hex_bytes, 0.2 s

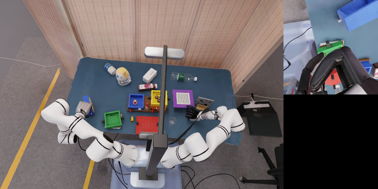R 355 1213 584, -47 -1 88, 0 100 1, 8, tips -14 96 114, -32 106 143, -32 73 91, -46 74 76, -62 80 65. L -353 1116 487, 27 96 6, 15 -10 98, 29, tips 17 90 118, 41 117 147, 35 74 84, 48 75 70, 64 78 60. Camera 1301, 1 87 49, 100 -1 0

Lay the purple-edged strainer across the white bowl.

7F783D800800800800FFF8008008008008008008008008008008008008008008008008008008008008009F8800800800800800800800800800800800800800800800
